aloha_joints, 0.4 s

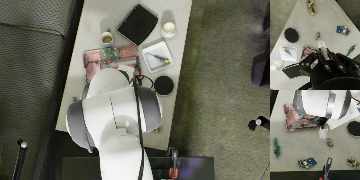R joints 12 58 2 -124 25 184 -42, 450 73 128, 0 -1 -100, -48 88 -1, 28. Camera 265 20 1470, 15 0 -99, 0 -100 0
[0.210, 1.011, 0.028, -2.161, 0.432, 3.206, -0.729, 0.32]

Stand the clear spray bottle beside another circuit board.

[0.068, 1.013, 0.043, -2.165, 0.396, 3.212, -0.792, 0.00]
